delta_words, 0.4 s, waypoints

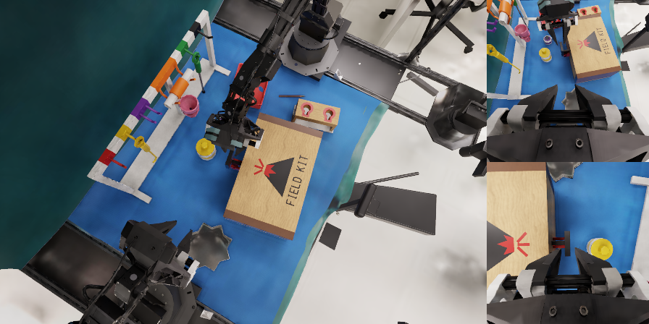R -32 776 237, -16 88 -45, -95 -1 32, 25. L -128 611 13, 35 70 62, 87 -1 -49, 33. Camera 891, 0 97 25, 100 0 0

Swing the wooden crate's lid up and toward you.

R left 2 down 20 near 6 tipaway 1 open 1 L tipaway 0 open 1
